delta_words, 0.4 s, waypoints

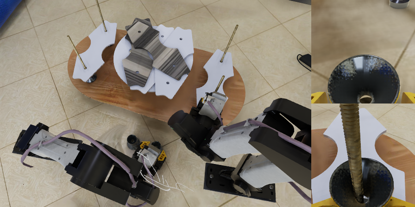R 179 666 305, 40 32 86, 91 1 -42, 20. L -11 842 190, 49 32 81, 85 5 -53, 57. Camera 875, -1 91 41, 100 1 0

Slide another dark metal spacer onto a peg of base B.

R close 5 L right 3 up 3 near 2 tipnear 1 tipright 1 close 1
